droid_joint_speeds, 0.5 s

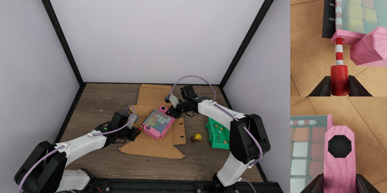R joints 20 100 72 -28 -22 -29, 387 -96 117, 34 52 -78, 82 -57 -2, 30. L joints -33 75 35 -6 17 -13, 264 86 87, 41 -59 -69, -52 -78 36, 17. Camera -130 48 804, 68 0 -73, 2 -100 1

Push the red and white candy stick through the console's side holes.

[0.00, 0.00, -0.01, 0.00, -0.01, -0.01, 1.00, 0.00, 0.13, 0.11, 0.02, 0.00, 0.00, 1.00]
